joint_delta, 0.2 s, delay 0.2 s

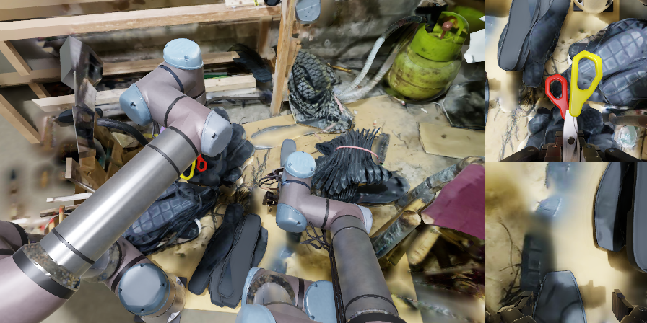R joints 82 -109 144 -125 -90 -1, 298 -139 71, 0 0 -100, 11 99 0, 87. L joints 58 -105 105 -89 -90 -31, 390 146 308, -1 0 -100, 0 100 0, 17. Camera -90 -10 1001, 53 3 -85, 8 -100 2

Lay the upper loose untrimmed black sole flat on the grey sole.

R710383434681502749501 L500500500500500500483
